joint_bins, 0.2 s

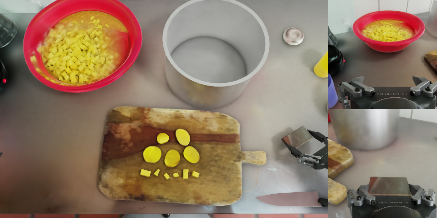R joints -135 34 78 112 47 -12 -36, 354 -410 57, 71 42 -57, 51 -86 0, 83. L joints 142 -52 -113 -121 -51 35 52, 300 467 202, 74 -30 -60, -38 -93 -1, 102. Camera 152 1 873, 34 1 -94, 0 -100 -1

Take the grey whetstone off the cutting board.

134 120 113 115 128 137 132 167 128 128 128 128 128 128 128 255
